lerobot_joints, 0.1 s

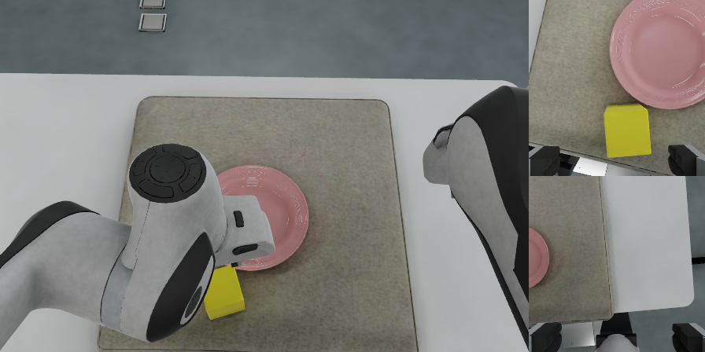R joints -1 -42 -1 -145 -1 102 46, 326 -260 355, -2 -1 -100, -3 -100 1, 78. L joints -9 -41 -25 -167 -20 127 13, 262 96 192, 0 0 -100, 30 -96 0, 78. Camera 57 -7 868, 47 4 -88, 8 -100 0
{"right_j1.pos": -0.7, "right_j2.pos": -42.0, "right_j3.pos": -0.6, "right_j4.pos": -145.3, "right_j5.pos": -1.0, "right_j6.pos": 102.2, "right_j7.pos": 46.0, "right_grip.pos": 100, "left_j1.pos": -8.6, "left_j2.pos": -41.3, "left_j3.pos": -24.6, "left_j4.pos": -167.4, "left_j5.pos": -20.3, "left_j6.pos": 126.8, "left_j7.pos": 12.7, "left_grip.pos": 100}

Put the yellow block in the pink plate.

{"right_j1.pos": -0.7, "right_j2.pos": -42.0, "right_j3.pos": -0.6, "right_j4.pos": -145.3, "right_j5.pos": -1.0, "right_j6.pos": 102.2, "right_j7.pos": 46.0, "right_grip.pos": 100, "left_j1.pos": -9.0, "left_j2.pos": -39.4, "left_j3.pos": -26.5, "left_j4.pos": -168.3, "left_j5.pos": -21.8, "left_j6.pos": 129.9, "left_j7.pos": 10.5, "left_grip.pos": 100}
